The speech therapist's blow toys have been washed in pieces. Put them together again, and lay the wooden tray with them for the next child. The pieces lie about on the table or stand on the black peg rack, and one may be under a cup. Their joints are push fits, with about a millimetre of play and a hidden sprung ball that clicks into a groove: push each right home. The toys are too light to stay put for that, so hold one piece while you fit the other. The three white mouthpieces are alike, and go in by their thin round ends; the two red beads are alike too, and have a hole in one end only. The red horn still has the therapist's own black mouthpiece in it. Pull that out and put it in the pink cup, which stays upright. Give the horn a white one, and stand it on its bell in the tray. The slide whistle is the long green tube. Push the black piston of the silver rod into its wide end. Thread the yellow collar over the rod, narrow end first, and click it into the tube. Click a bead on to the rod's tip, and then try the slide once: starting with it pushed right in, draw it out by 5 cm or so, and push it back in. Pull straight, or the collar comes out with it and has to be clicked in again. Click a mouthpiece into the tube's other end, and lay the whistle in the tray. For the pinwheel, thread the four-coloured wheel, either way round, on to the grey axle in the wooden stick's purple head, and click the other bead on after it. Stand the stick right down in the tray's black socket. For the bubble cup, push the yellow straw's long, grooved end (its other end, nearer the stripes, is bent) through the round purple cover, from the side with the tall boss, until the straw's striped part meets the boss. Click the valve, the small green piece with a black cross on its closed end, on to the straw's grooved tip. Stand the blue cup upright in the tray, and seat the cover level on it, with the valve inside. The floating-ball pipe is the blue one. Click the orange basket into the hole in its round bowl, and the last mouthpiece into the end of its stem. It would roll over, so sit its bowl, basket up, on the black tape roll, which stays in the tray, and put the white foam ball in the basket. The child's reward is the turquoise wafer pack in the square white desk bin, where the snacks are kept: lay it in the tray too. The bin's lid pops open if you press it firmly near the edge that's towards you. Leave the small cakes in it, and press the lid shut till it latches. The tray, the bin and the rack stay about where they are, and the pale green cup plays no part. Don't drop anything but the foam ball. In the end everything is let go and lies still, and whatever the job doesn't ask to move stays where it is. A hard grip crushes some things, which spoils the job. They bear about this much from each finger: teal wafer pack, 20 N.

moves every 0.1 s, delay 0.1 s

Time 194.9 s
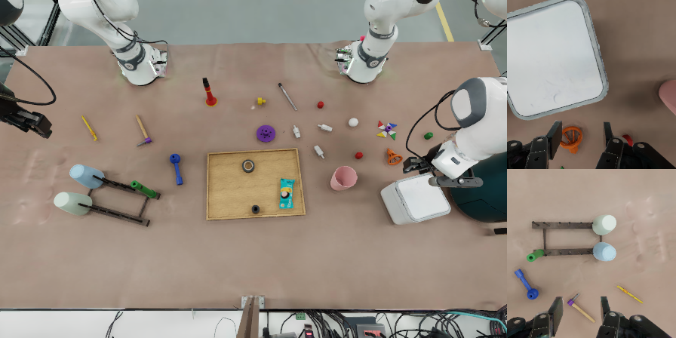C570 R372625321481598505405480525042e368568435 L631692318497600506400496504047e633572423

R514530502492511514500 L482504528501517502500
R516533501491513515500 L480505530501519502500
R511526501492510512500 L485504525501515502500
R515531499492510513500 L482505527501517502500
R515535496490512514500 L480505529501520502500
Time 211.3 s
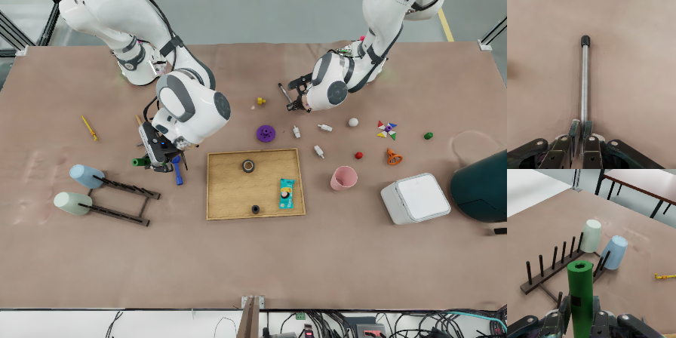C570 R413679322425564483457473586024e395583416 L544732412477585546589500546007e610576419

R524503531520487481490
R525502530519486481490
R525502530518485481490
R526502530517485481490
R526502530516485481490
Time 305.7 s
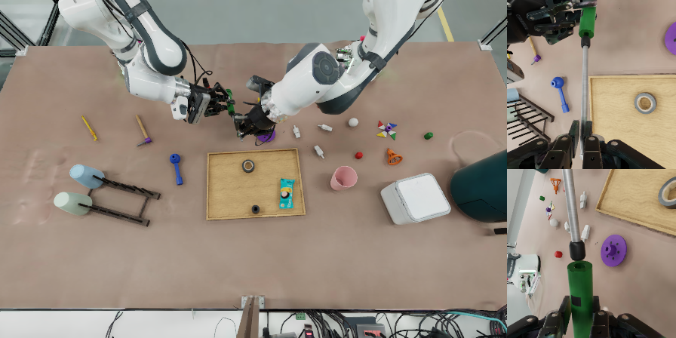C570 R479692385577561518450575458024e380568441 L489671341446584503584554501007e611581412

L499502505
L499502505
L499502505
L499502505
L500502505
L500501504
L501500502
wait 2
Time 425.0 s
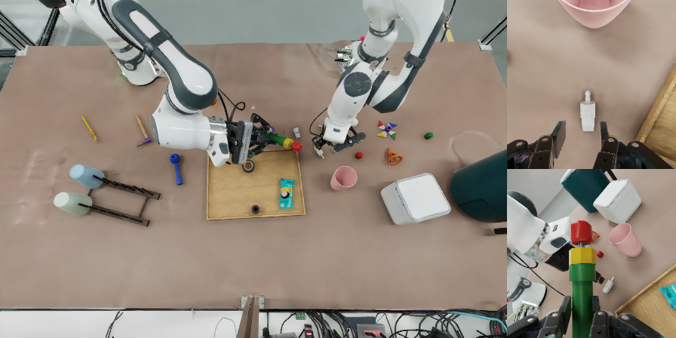C570 R517670339585550520480564426024e392587409 L568718354500600500411500454039e616572426

R507495491 L499501497
R507495492 L499500497
R507495492 L499500497
R507495492 L498500497
R507495492 L498500497
R507495492 L498500497
R506496493 L498500497
R503497494 L499499497
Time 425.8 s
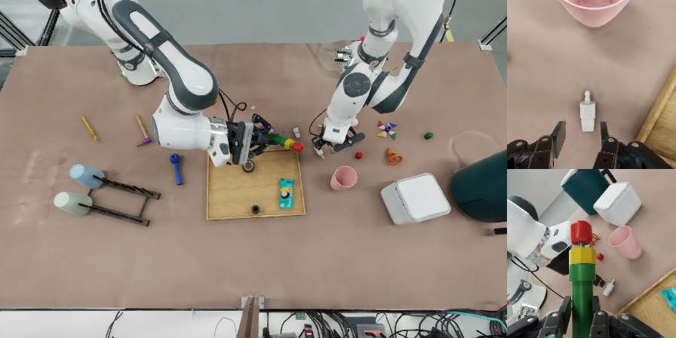C570 R519669338586548519480564426024e392588409 L568718354500600500411500454039e616572426

R501499496 L499500497
R499499498
R498499499
R498498500
R498498501
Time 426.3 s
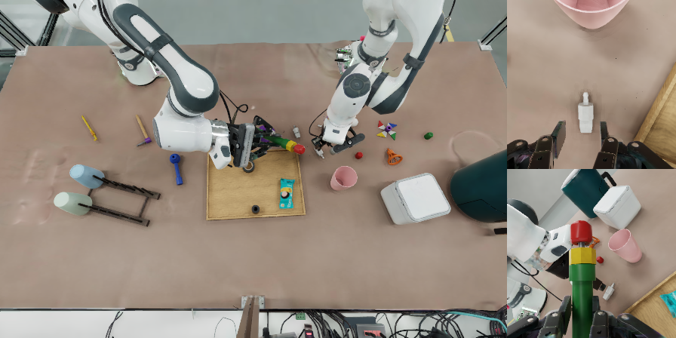C570 R520669337586547518480565426024e393589408 L568718353500600499411500453039e615572425

R498498501
R498499501
R497499501
R497499501
R497499501
R498499501
R498499501
R498499501
R498499501 L500509500
R498499501 L500518500
R498499502 L500518500
R498500502 L498521498
R498500502 L497521497
R498500502 L497517497
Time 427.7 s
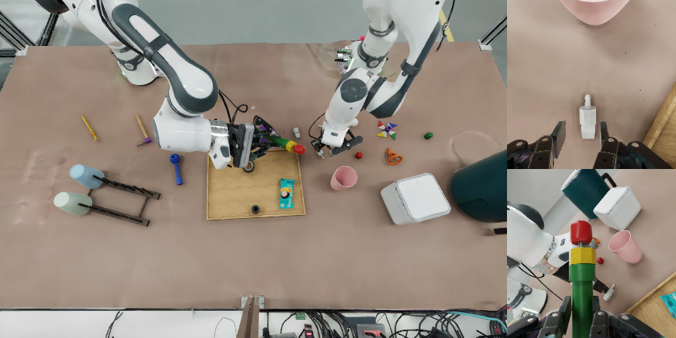C570 R519668336586547518480565426024e392589407 L568723354501600500411501454039e615574422

R498500502 L497516497
R498500502 L497513498
R498500503 L497511498
R499500503 L497510498
R499500503 L497509498
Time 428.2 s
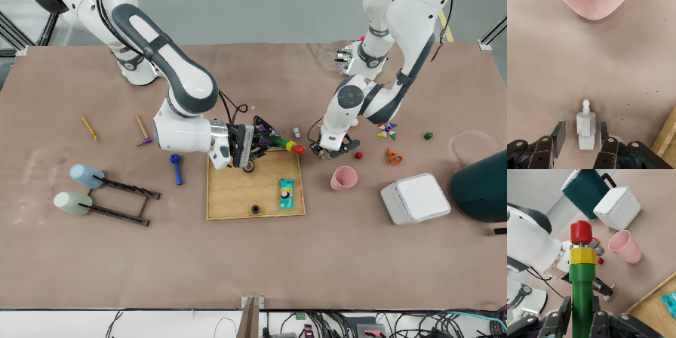C570 R519668336586547518480565426024e392589407 L568729353501600501411501454039e613577417

R498500503 L497506498
R498501502 L497506498
R498501502 L498505498
R498501502 L498503498
R498501502 L498502498
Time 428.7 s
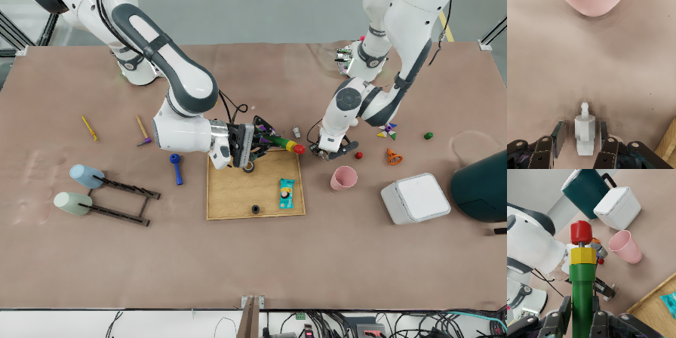C570 R519668336586547518480565426024e392589407 L568732353501600501411501454039e612578415

R498501502 L498501498
R498501502 L497500498
R498501502 L497500498
R498501502 L497500498
R498500502 L498500498
R499500502 L498500498
R499499502
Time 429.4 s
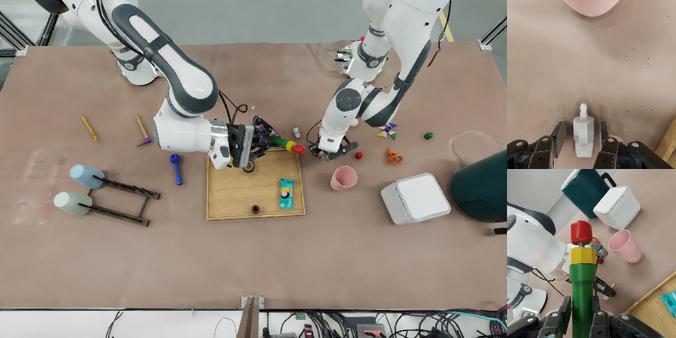C570 R519669336586547518480565427024e392589407 L568732353501600500411501454039e612578415

R499499502
R499499502
R499499502
R499499502
R499499502
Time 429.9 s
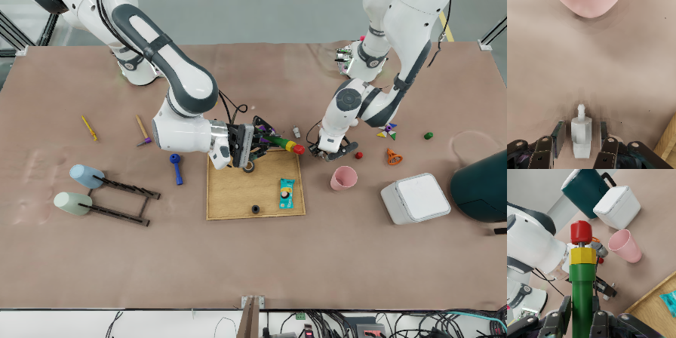C570 R519669336586547518480565427024e392589407 L567732353500600500411500454039e612578415

R499499501
R499499501
hold
hold
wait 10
L500499500500499500462
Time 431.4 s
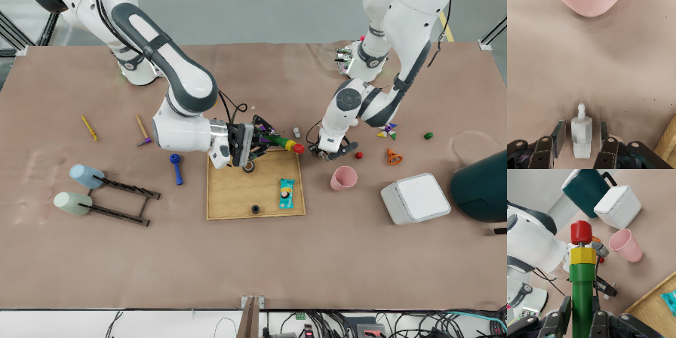C570 R519669337586547519480565427024e392588408 L567732353500600500411500453039e612578415

L500499500500499500462
L500499500500499500464
L500499500500500500479
L501499500500500500479
L501499500500500500479
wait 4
L500488501
L500478501
L499463501499500500490
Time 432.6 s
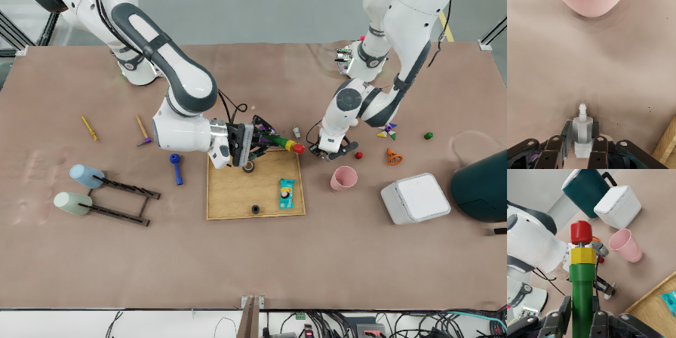C570 R519669337586547519480565426024e392588408 L567732353500600499412500453021e612578416

L498449502498499500490
L498445504497498500490
L497441507497497500490
L498441510496497500490
L497441512496496501490
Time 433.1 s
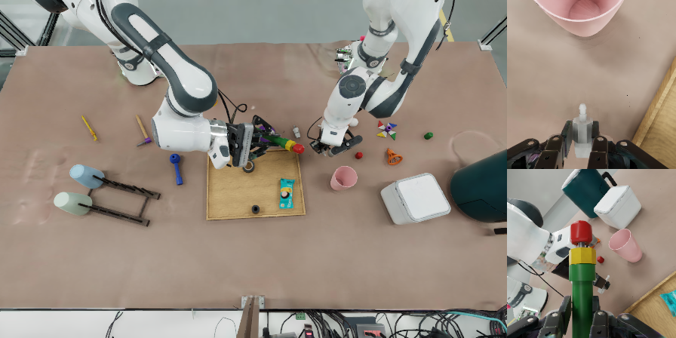C570 R519669337586547519480565426024e392588408 L566718350501600494412498452021e615573424

L497455512497497501490
L496455513497496501490
L495454513497496501490
L493449512497496501490
L494458512498497501490
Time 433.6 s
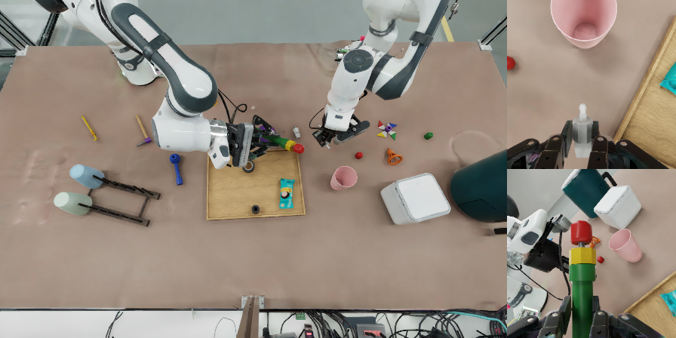C570 R519669337586547519480565426024e392588408 L565703350501599487413494450021e618568438

L493455512497497501490
L492453512497496501490
L491449513497496501490
L492458513498497501490
L489455512497497502490
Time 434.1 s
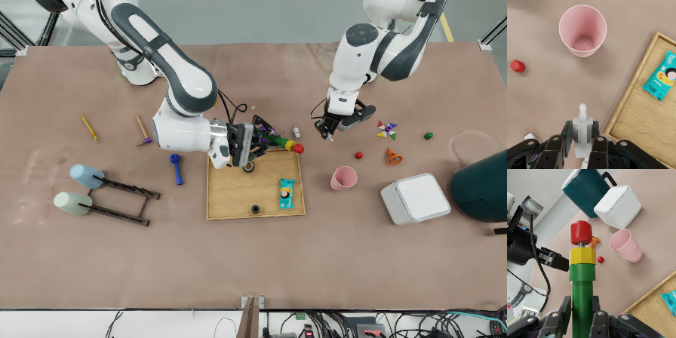C570 R519669337586547519480565426024e392588408 L564688350502598481415491448021e620565449

L486453511497497502490
L484449511497496502490
L485458510498497502490
L476460511498497502490
L468463512498497502490
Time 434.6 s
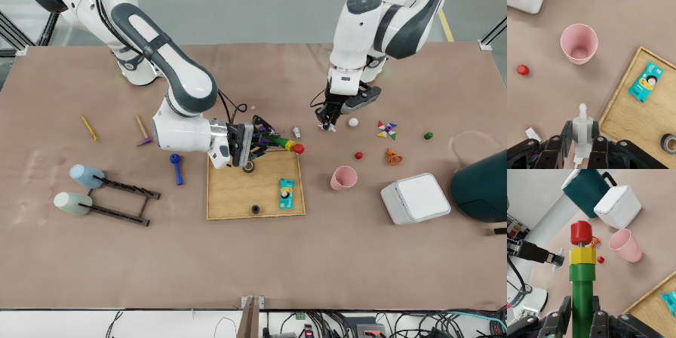C570 R519669337586547519480565426024e392588408 L561674351502596473416487447021e622565459

L460463513497497502490
L467471511498498502490
L464477510498498501490
L461483509497498501490
L454486508496497500490
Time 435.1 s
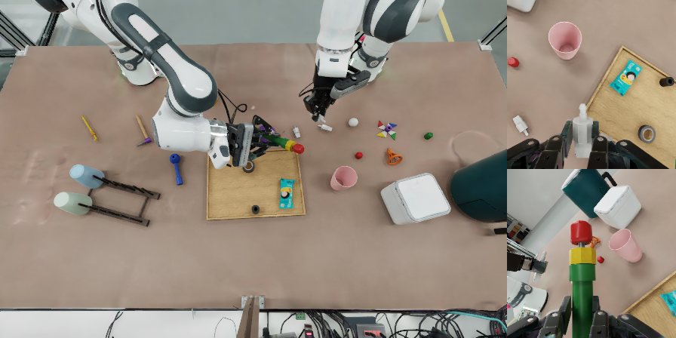C570 R519669337586547519480565426024e392588408 L549665354500595469419482445021e621565462

L462490506497498499490
L459494503497498499490
L456497500497498500490
L450499499497497500490
L457500498
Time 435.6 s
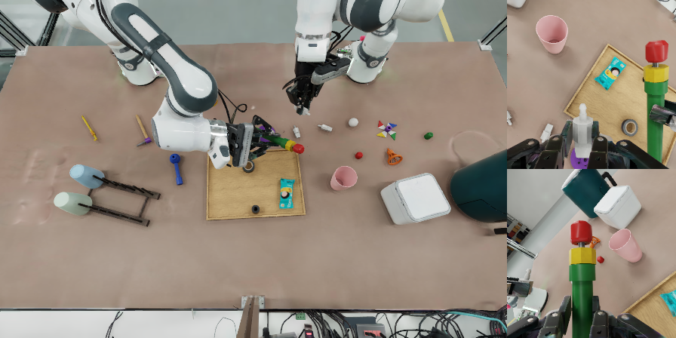C570 R519669337586547519480565426024e392588408 L537662357501592461420477444021e619565461

L455500498499498500490
L453499497498498500490
L448498498497498500490
L456498499
L454500500499498501490
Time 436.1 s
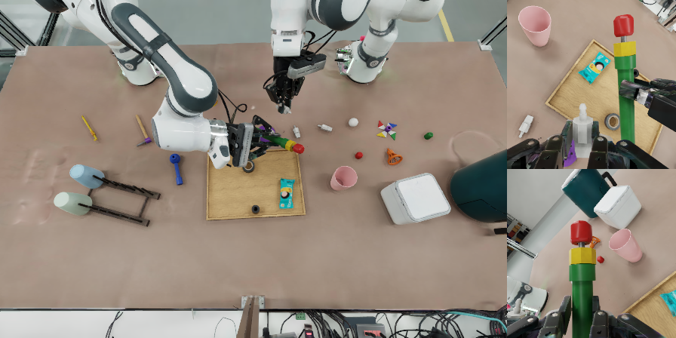C570 R519669337586547519480565426024e392588408 L522662359502589455422473444021e614566453

L452501499498497501490
L447501500497497501490
L454502502
L453509503499498501490
L454515501498497501490
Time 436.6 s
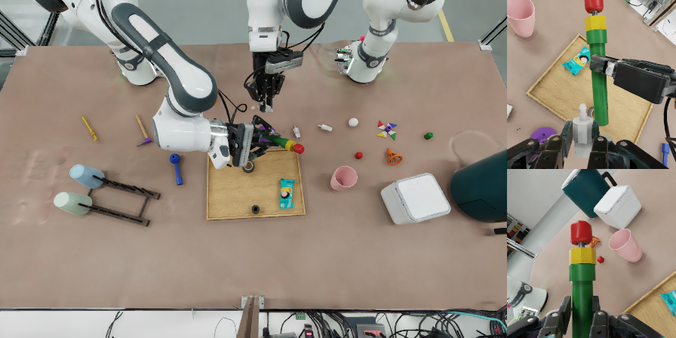C570 R519669337586547519480565426024e392588408 L507663360501586449423468444021e609569441

L451520501497497501490
L460517502
L465525501499497500490
L471531498498497500490
L472538497496496501490
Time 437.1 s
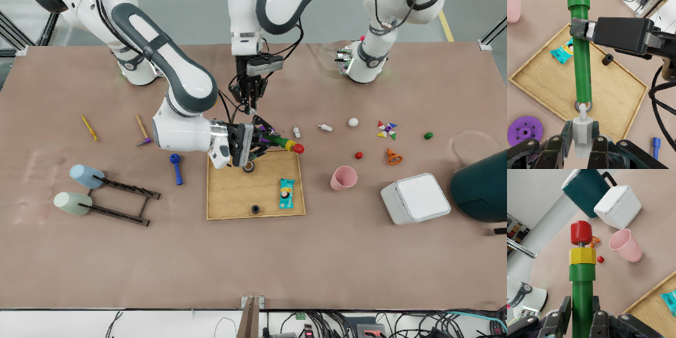C570 R519669337586547519480565426024e392588408 L496670361501583445425464444021e602573432

L478530498498497500490
L481530498498497500490
L484526495497497500490e478516487
L486523493497497500490e480515490
L488516494498498500490
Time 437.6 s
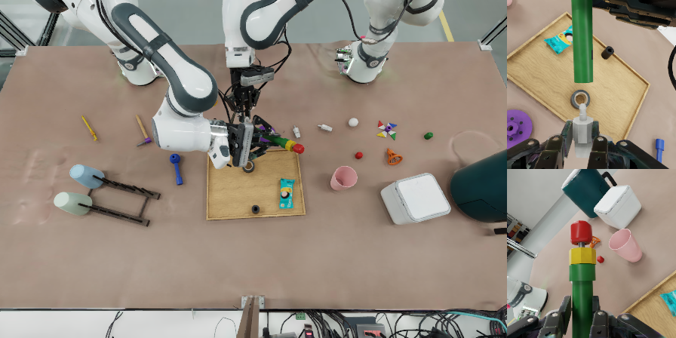C570 R519669337586547519480565426024e392588408 L491683361502581441427461444021e596578426

L492511492
L496506489499499501490
L498503487
L500500488
L500498491
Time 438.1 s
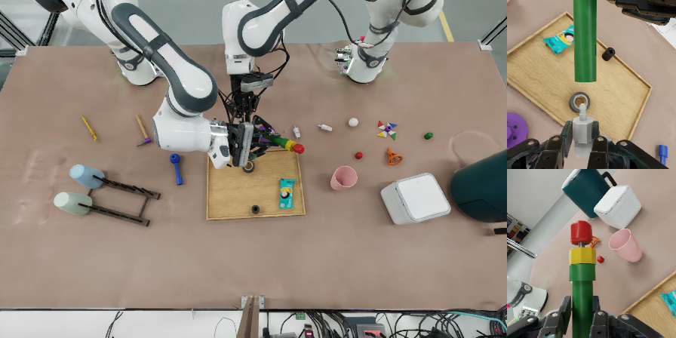C570 R519669337586547519480565426024e392588408 L491687359503579439427460444021e593580425

L501497492
L501496494
L503495493
L504493493
L504493494
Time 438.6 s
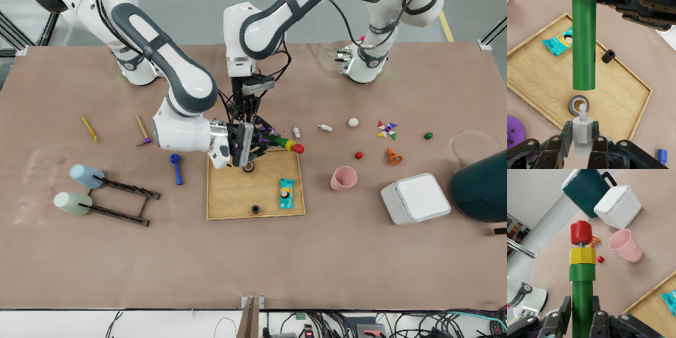C570 R519669337586547519480565426024e392588408 L492687357503580439428459443021e594580424

L503493496
L502493498
L502493499
L501493499
L501493499
L502494499
L502494499
L502494499
L502494499
L501494499
L501494500
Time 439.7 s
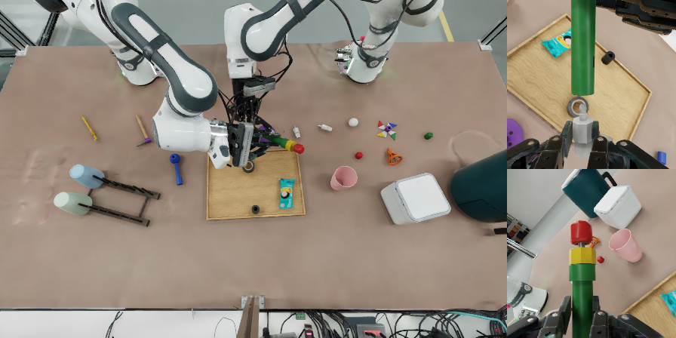C570 R519669337586547519480565426024e392588408 L493687355503580440429459443021e594580424

L501495501
L501497502
L501498502
L501499502
L501499502
L501499502
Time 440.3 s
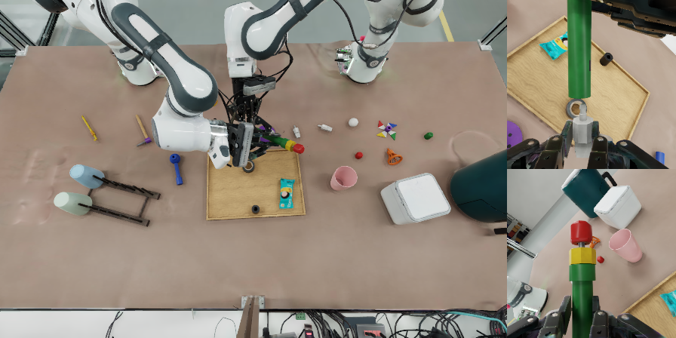C570 R519669337586547519480565426024e392588408 L493685355502579439428459444021e594580424

L501499502
L502500502
L502500502
L502501501
L502501501
L502501501
L502501501
L504501501500500499490
L507502501500501498490
L507501500
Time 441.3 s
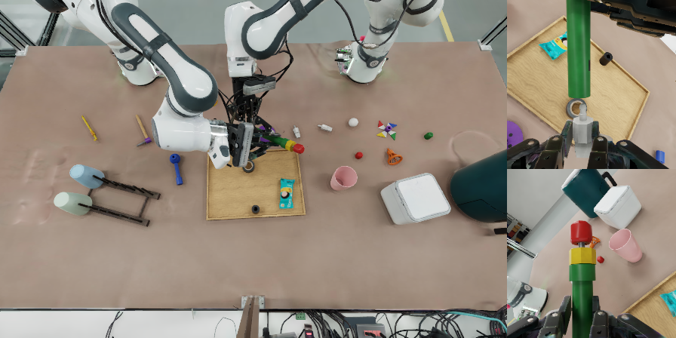C570 R519669337586547519480565426024e392588408 L493685355502579439427459444021e595580424

L506499499
L505498498
L504497498
L502498499
hold
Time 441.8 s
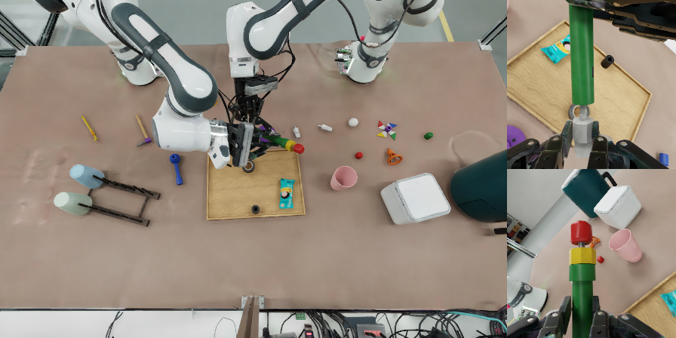C570 R519669337586547519480565426024e392588408 L495685355503579439426460445021e595579424

hold
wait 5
L502500500
L503499499
L504498498
L505497497
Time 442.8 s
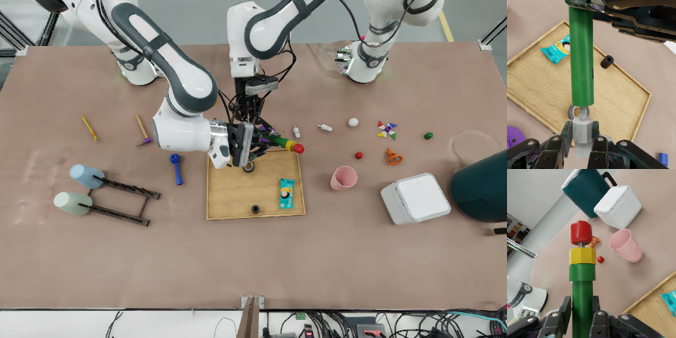C570 R519669337586547519480565426024e392588408 L495685354503579439426460445021e596579425

L507496496
L508496495
L509496495
L509495495
L507496497
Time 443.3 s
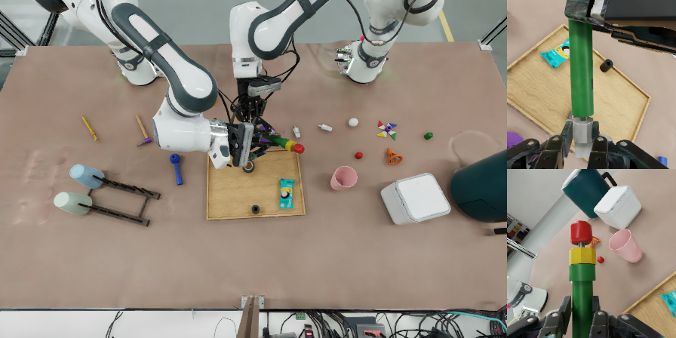C570 R519668337586547519480565426024e392588408 L497683353502579439426460446021e597578425

L508496496
R499502501 L509495495
R499501501 L508495495
L508495495
L509494494
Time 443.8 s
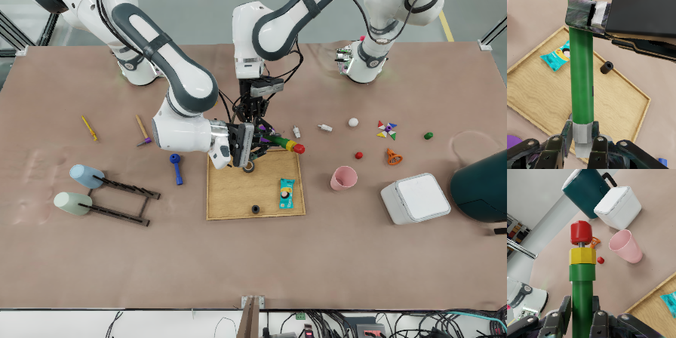C570 R519668337586547519480565426024e392588408 L499683352502579439426460446021e599577426

R499501501 L509494494
R499502502 L509495494
R498502502 L509495495
R498502502 L509496495
R498503502 L508496495
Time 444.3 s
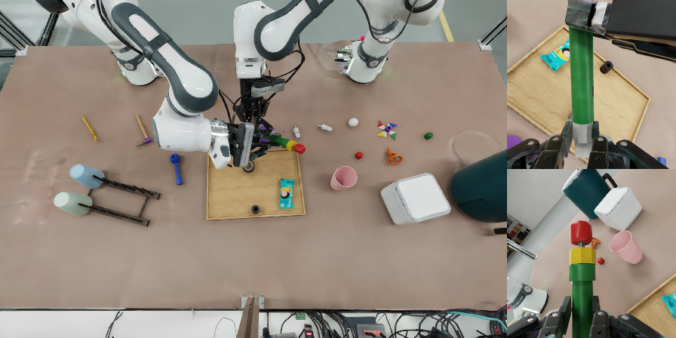C570 R520668336586547519481565426024e392588408 L499682351501580440426460446021e599577426

R497503502 L508496495
R497504502 L508497495
R497504502 L507497495
R497504502 L507497495
R497504502 L507497495
R497504502 L507497495
R497503502 L507497494
R497503502 L507497494
R497503502 L505498496
R497503502 L502500498499499500490
R497503502 L499501500
R497503502 L497503502499500501490
R497503502 L497503502499500501514
R497503502 L497502501499500501513
R497502501 L497502501499500501513
R498500501 L496501501499500501505
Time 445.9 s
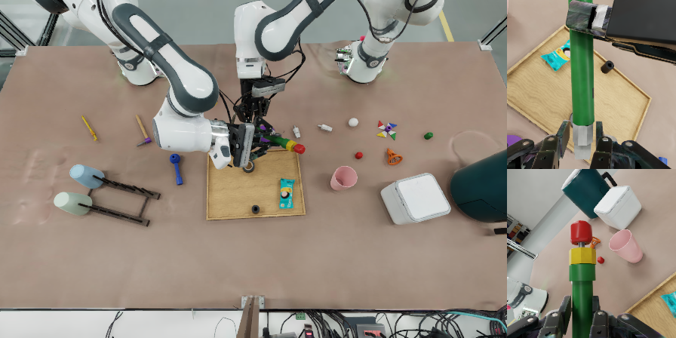C570 R519669337586547519480565427024e392589407 L499682351501580440426460446032e599576426

R500496500 L495502502
R502493499 L494503503
R502492499 L494503504
R502492499 L494503504
R502492499 L494503504
R502492499 L493503503
R502492499 L493503503
R502492499 L493499507
R502492499 L493495510
R502493499 L493488515
R501495500 L493483520
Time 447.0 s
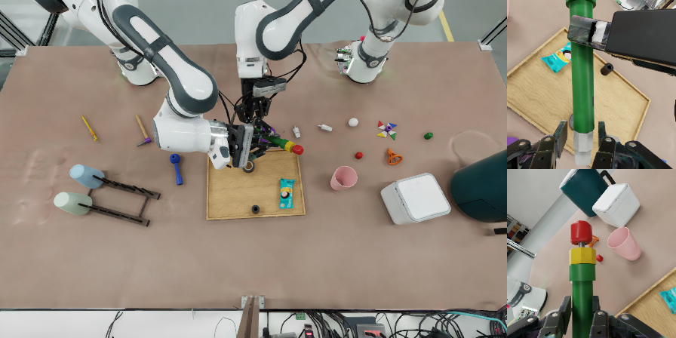C570 R519670337586548519480565427024e392588408 L500681351501579439426460446034e600576427

R501497501 L495479523
L496477525
R494512494495498505490 L498484520
R488525488490497510490 L498491514
R487528485489497510490 L498499510
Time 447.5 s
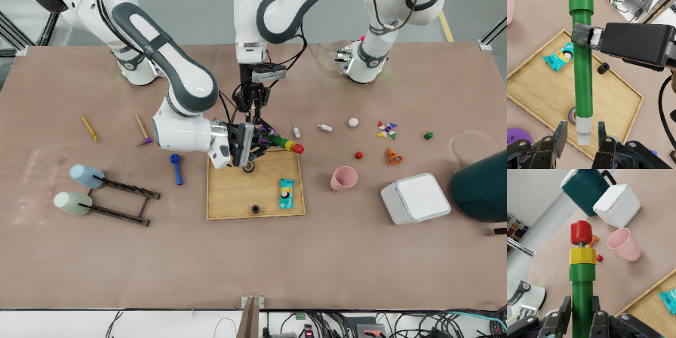C570 R518670336585550519480562425024e392588408 L499673357500579438427458446034e602573432

R487535481489497512490 L497503507
R487540480488497513490 L495505507
R490538481489497512490 L495504506
R491540479489497513490 L494503506
R490542477489496514490 L494503506
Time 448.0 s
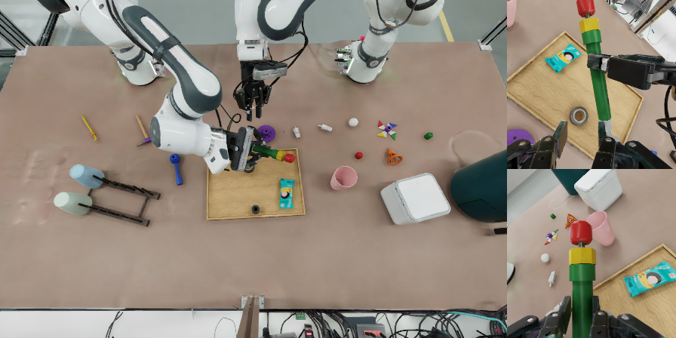C570 R511681331574565514476546415024e394589407 L500673357500579438427458447034e603572434

R492537478490497512490 L494503506
R492539477490497513490 L494503506
R490542476490496514490 L494503506
R492538478491497513490 L494503505
R491540477491496513490 L494502504
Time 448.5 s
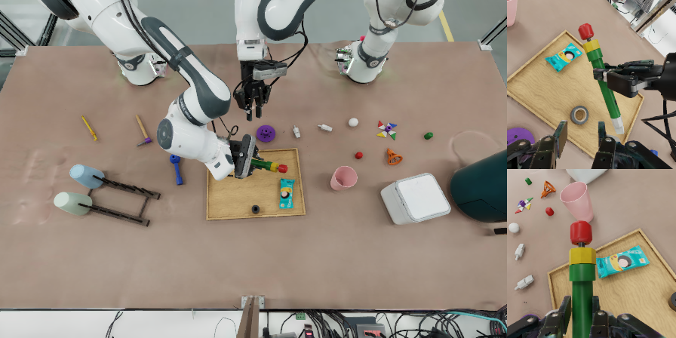C570 R505694325561579508476528407024e398593406 L500673358500579439427459446034e603572434

R490542476491495514490 L495502502
R491537478492496513490 L496502500
R491540477492495514490 L496502498
R491543477491495515490 L497502498
R493539480492495513490 L497502498
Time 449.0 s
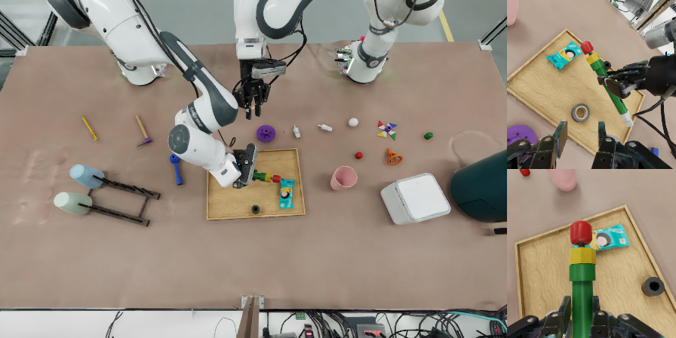C570 R499706319546589503481513403024e403599404 L499673359501579439426459446034e602572434

R494540482493495513490 L497502498
R495538483493496512490 L497502498
R496533485494497511490 L497502498
R499530488496498508490 L496502498
R501526490498500505490 L496502498
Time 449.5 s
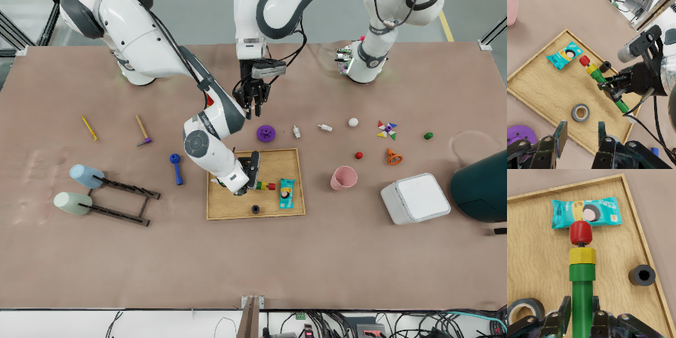C570 R495718314532595498487502401024e409606403 L499673359501579439426459446034e602572434

R502523492499501503490 L496502498
R501521493 L496502498
R501519493 L496502498
R501517494 L496502498
R502516494 L497502498
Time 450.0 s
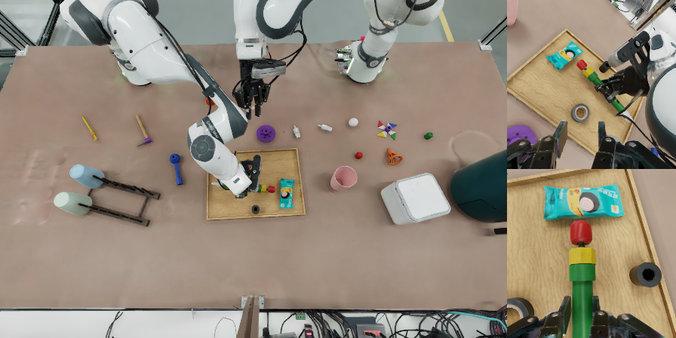C570 R495724313530596498488501401024e411610402 L499673359501579439426459446034e602572434

R502516495 L498502499
R502515495
R502514495
R502512495
R502509496
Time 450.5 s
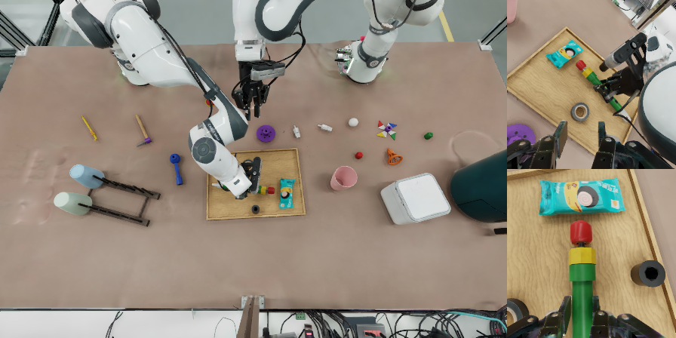C570 R495727313529596498488501401024e411612401 L498674359501580439427459446034e602573433

R502508496
R502507496
R502507496
R502507496
R502508496
R502507497
R502506497
R501504498
